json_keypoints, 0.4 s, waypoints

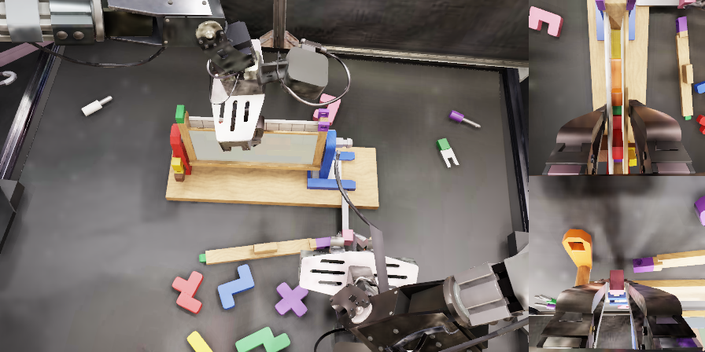R 52 -137 34, 65 4 -76, -5 100 1, 15. L 165 16 133, 0 -16 -99, -100 -5 1, 19. Camera -168 -42 699, 42 5 -90, 11 -99 -1
{"right": {"points": [-25.3, -142.4, 125.3, 53.1, -154.9, 33.5, 51.2, -119.4, 34.0]}, "left": {"points": [165.5, 35.2, 251.0, 145.7, 15.1, 132.7, 184.6, 16.9, 132.3]}}

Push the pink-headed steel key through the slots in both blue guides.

{"right": {"points": [-15.8, -141.7, 124.5, 62.4, -146.5, 33.0, 61.3, -126.5, 33.3]}, "left": {"points": [166.5, 36.0, 241.5, 155.2, 19.4, 122.8, 175.2, 20.4, 122.4]}}
